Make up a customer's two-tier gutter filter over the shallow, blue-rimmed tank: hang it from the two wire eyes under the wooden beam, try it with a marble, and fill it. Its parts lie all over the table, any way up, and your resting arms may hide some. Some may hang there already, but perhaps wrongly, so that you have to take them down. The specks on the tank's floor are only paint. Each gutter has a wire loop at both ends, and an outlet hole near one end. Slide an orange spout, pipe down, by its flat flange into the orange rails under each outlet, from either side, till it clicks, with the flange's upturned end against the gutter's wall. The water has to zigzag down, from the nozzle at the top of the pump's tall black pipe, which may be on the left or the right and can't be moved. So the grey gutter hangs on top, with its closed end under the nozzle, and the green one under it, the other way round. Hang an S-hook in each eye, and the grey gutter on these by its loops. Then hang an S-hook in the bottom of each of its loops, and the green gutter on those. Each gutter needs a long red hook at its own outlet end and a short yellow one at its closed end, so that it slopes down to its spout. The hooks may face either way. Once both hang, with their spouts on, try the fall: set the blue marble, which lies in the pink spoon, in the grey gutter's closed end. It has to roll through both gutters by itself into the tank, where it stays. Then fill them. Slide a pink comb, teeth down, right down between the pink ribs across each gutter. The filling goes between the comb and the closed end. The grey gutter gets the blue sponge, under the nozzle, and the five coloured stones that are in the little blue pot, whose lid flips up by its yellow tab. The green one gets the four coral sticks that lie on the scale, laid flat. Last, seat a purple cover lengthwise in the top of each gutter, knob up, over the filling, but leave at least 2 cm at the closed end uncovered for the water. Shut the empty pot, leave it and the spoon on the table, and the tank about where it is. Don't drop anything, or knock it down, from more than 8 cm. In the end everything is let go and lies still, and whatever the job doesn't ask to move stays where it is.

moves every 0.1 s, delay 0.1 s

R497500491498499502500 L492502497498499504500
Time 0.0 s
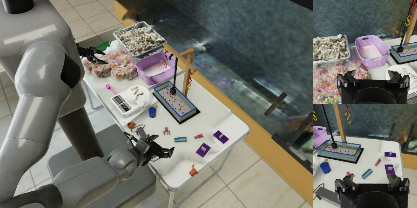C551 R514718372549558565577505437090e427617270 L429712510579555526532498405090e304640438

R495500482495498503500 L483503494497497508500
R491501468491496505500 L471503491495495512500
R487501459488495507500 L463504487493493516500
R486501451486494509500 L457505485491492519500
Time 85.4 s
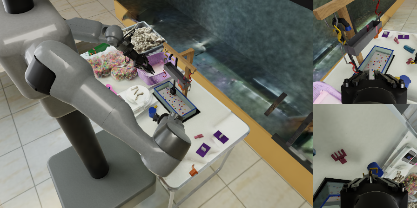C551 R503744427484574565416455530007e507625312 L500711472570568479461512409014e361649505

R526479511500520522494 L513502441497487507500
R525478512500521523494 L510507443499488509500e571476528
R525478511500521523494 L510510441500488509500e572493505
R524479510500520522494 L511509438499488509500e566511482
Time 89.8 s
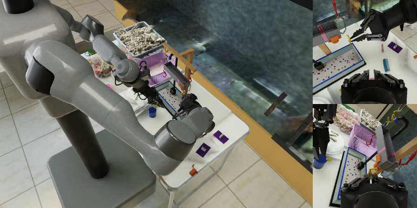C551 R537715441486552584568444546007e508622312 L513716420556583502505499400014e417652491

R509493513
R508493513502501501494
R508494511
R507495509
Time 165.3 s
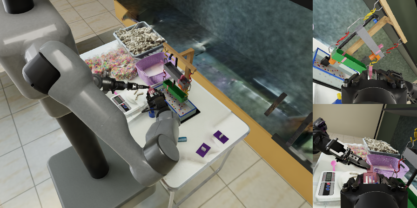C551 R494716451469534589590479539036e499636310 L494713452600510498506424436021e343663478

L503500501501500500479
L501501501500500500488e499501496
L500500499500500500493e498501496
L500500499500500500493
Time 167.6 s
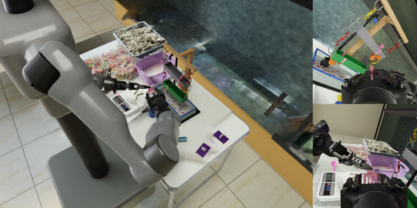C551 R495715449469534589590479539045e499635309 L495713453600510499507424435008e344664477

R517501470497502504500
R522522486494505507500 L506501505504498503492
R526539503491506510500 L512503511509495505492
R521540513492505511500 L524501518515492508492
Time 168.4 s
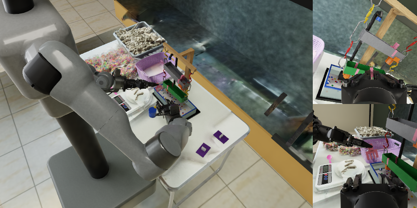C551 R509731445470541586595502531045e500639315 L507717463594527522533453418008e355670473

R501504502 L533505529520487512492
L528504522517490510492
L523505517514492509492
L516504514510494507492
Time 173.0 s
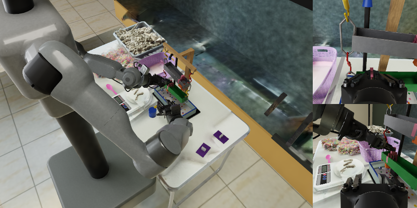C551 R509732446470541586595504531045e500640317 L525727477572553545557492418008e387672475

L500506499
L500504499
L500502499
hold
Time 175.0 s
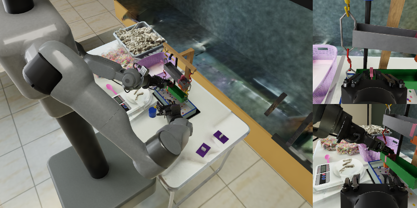C551 R511733445472542586596504529064e500639315 L524728477572553545557492418017e386672474

R518520456492505499512 L487482489
R521523449491506499500 L484484488
R522523447491506499500 L485485488
R523524446491506499500 L487489490
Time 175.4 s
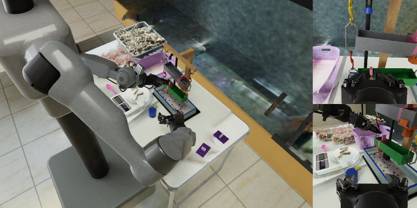C551 R518739429478550584597505523085e499635309 L518723473572553545557492418017e382672475

R523523446491507499500 L491490492
R523523446491507499500 L495494496
R522523446491506499500 L499497498
R522522448491506499500
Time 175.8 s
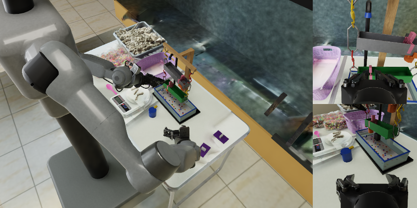C551 R527747410486560579599505514085e498631304 L515720471572553545557491418017e379672475

R520521451492506499500
R516518458493505499500
R513516464494504499500
R509511474496503500500
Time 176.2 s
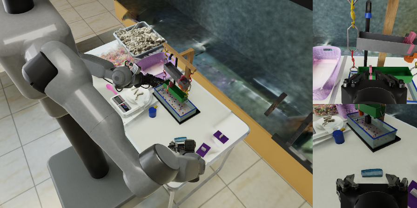C551 R534754393492567574600504506085e497628301 L515720471572553545557492418017e379672475

R507508480497503500500
R503505489e503496500
R500503495e503496501
hold
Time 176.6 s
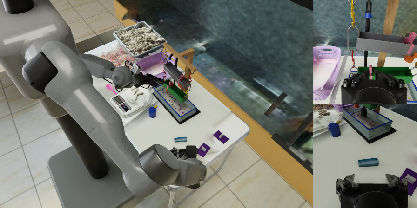C551 R536757387494570571600505503085e497628300 L515720471572553545557492418017e379672475

R502498500
hold
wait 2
R501501510500499500500
R500503520
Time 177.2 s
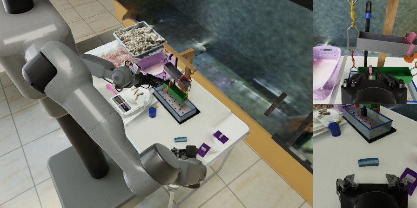C551 R537757387494570571600505503085e497628301 L515720471572553545557492418017e379672475

R499506530500498500500
R498508534500497500500
R498511530
R498513523
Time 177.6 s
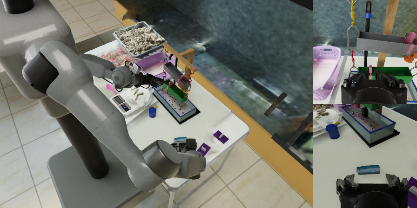C551 R536760397493570571600505506085e499632306 L515720471572553545557492418017e379672475

R498513514
R499511510
R499506505500500500495
R499503502500500500495
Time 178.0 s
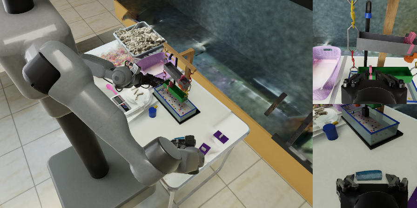C551 R536764402492570571600505506085e499636310 L515720471572553545557492418017e379672475

R500501500500500500494
R500501500500500500494
R499501500500500500494
R499501500500500500494
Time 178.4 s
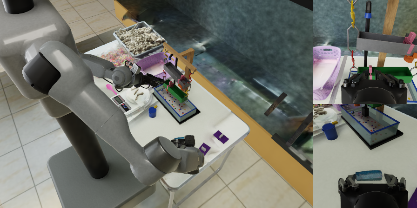C551 R536764403492570571600505506077e499636311 L515720471572553545557492418017e379672475

R499501500500500500494
R499500500500500500494
R499500500500500500494
R498501500500500500494
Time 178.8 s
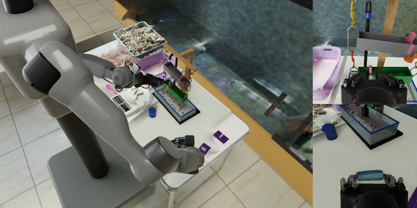C551 R536764403493570571600505506070e499636311 L515720471572553545557492418017e379672475

R499501499500500500494
R499501499500500500494
R498501499499500500494
R498501499499500500494
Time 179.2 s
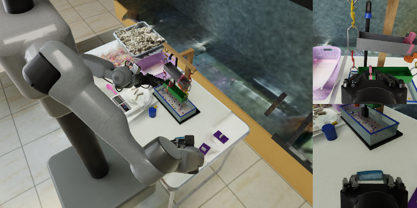C551 R536764403493570571600504506063e499636311 L515720471572553545557492418017e379672475

R498501499500499500494
R500501498500499500494
R500502498499500500495
R499501499500500500495
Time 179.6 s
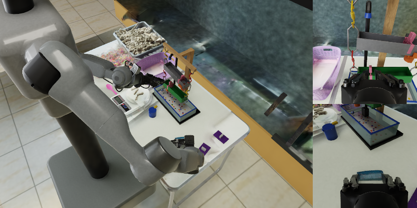C551 R536764403493570571600504506060e499636311 L515720471572553545557492418017e379672475

R498501500500500500507
R499501499
R499501499
R498501499
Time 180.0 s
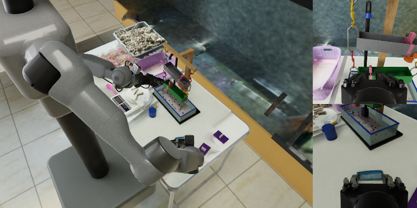C551 R536764403493570571600504506060e499636311 L515720471572553545557492418017e379672475

R498501499
R499501498
R499502498
R499502498
R499502498
R499502498
R499501498
R499501499
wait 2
R499490499 L493500505
R498480499 L485501509
R497465501500501501500 L473504518
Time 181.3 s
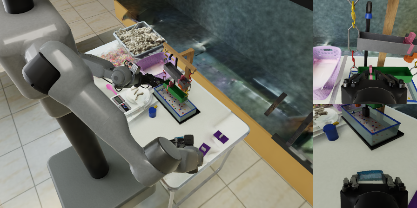C551 R535762403492570571600505506060e499634309 L513720471572553545557492418017e377672476

R496455505501503500500 L466505522
R488448512501508500500 L463505524
R479448515501511500500 L465503522
R472447521502512501500 L471502518e468489508
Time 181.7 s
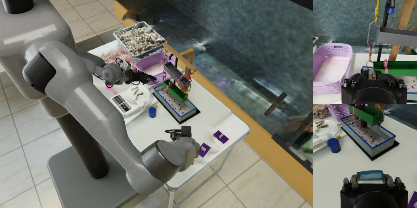C551 R532746405498571571600505497060e498624300 L500722479572553545557492418017e365668482

R471450520501513502500 L475502516e473491505
R475450527501513502500 L482502511
R478451532502514501500 L486501510
R482454541502515501500 L494499505
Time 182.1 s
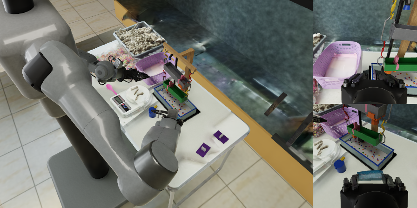C551 R523728414512570570597507477060e496616294 L491723484572553545557492418017e355664485

R483458545502516502500 L497500504
R486457551503516501500
R487457554503515501500
R488458557504515501500
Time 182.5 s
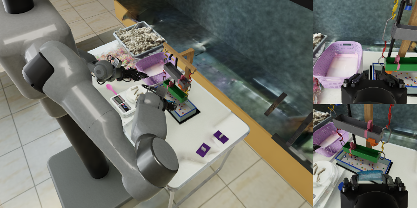C551 R519713428529571564588507453060e498622299 L490723485572553545557492418017e354664485

R490459559504516501500
R494466562504515502500e514546567
R498470567504514502500e512542577
R508479564503514501500
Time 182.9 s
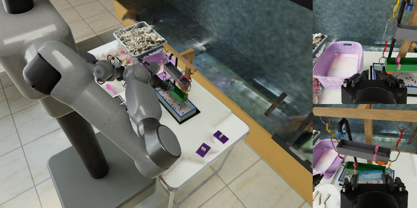C551 R518701447543571556573509433060e502639319 L490723485572553545557492418017e354663485

R509485563504513501500
R510490553503511501500
R508492545502509501500
R507494532501506501500
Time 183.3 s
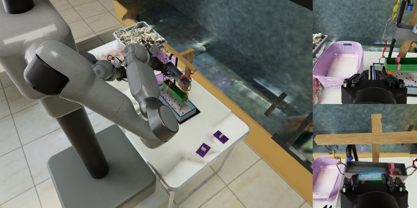C551 R522697467552570549560511421060e502650345 L490723486572553545557492418017e354663485

R505495524501504501500
R504496512
R501497506
R501498502
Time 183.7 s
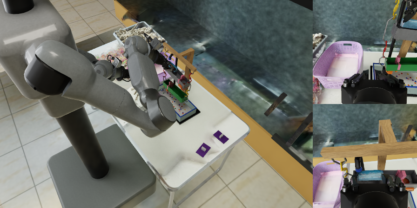C551 R523696474554570547556512418060e501651355 L490723486572553545557492418017e354663486

R501498501
R501498501
R501497501
R501497501
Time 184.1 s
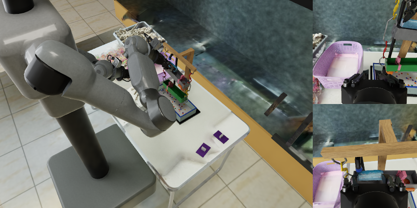C551 R523696474554570547556512418060e501652355 L490723486572553545557492418017e354663486

R501498501
R501498501
R501497501
R501497501
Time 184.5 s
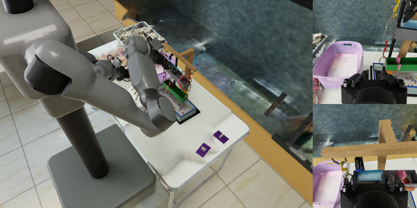C551 R523696474554570547556512418060e501652355 L490723486572553545557492418017e354663486

R501498501
R501498501
R501498501
R501497501
R501497501
R501498501
R501498501
R501498501
R501498501
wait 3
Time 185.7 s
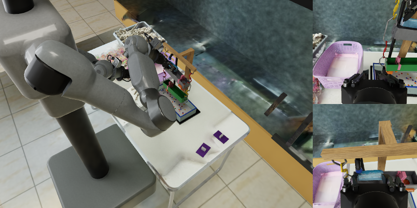C551 R524696475554570547556512418060e501651355 L490723486572553545557492418017e354663486

hold
R500500500500501499490
R500501500
R499506501
R499510500
R498512500
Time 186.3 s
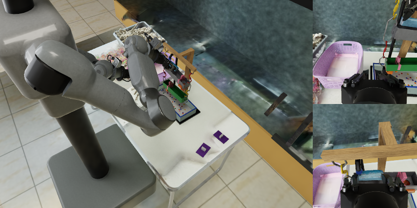C551 R524696475555569547555512418060e501652356 L490723486572553545557492418017e354663486

R497513499
R497509499500500500516
R498506499500500500516
R498503499500500500513
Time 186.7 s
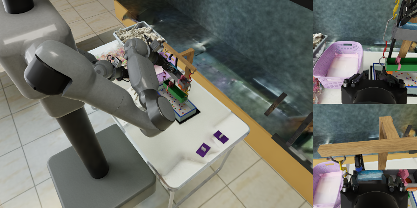C551 R524699475555569547555513417066e500652355 L490723486572553545557492418017e354663486

R499503499
R498503499
R498503499
R498503499
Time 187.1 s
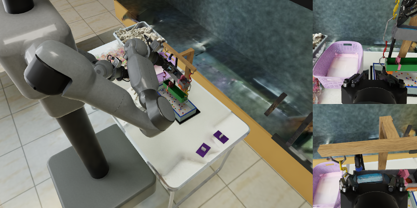C551 R524699475555569547555513417075e500652355 L490723486572553545557492418017e354663486

R499503498
R499503498
R499502499
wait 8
R497492497
R494484495
R490479493
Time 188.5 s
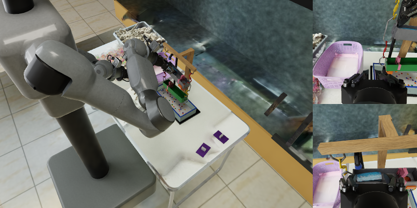C551 R522698474555569547555512417075e500653355 L490723486572553545557492418017e354663486

R488476491
R484480486501497499500
R481485483501495499500
R479510474501489498493
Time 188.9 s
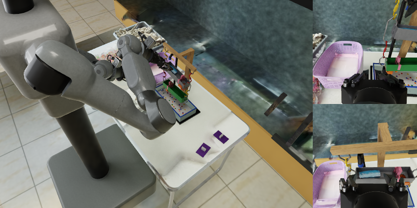C551 R517690470554568549557513419075e501651350 L490723486572553545557492418017e354663486

R478529469502483498493
R479545459501481498495e502476426
R482544457501481497500e501470431
R483546456500481497500
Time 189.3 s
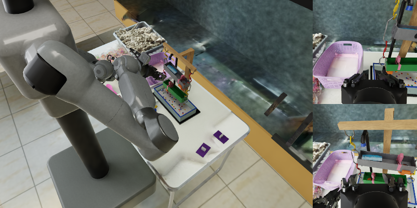C551 R507700461542563565575515436069e501646330 L490723486572553545557492418017e354663486

R483546457501482497500
R487549459501481497500
R489551460501480497500
R497553462501479496500
